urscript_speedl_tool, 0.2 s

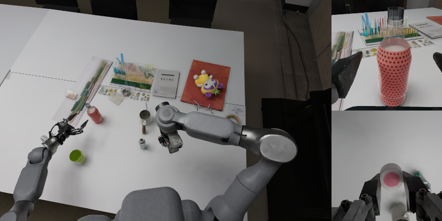R -4 955 308, -1 100 0, -90 -1 -43, 30. L -516 1062 514, 50 17 85, 86 0 -51, 87. Camera 1238, -2 89 46, 100 2 0

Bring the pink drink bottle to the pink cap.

speedl(in_tool([0.002, 0.007, 0.008, 0.03, -0.04, -0.05]), a=5) # right
rq_move(186) # right
speedl(in_tool([0.000, 0.000, 0.000, 0.00, 0.00, 0.00]), a=5) # left
rq_move(0) # left
